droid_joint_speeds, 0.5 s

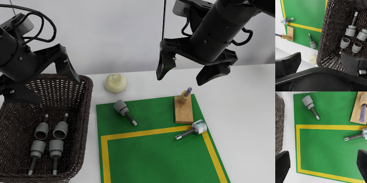R joints 16 104 -93 14 67 11, 400 -151 218, 22 31 -93, 3 -95 -31, 83. L joints -18 106 -92 -23 61 -16, 413 98 204, 22 -42 -88, -8 89 -44, 86. Camera 5 -9 583, 70 -10 -71, -14 -99 0

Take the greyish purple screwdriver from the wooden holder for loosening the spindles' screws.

[0.19, -0.04, 0.36, -0.79, -0.40, 0.75, 0.54, -0.24, 0.47, -0.63, 0.66, 0.02, -1.06, 0.36]
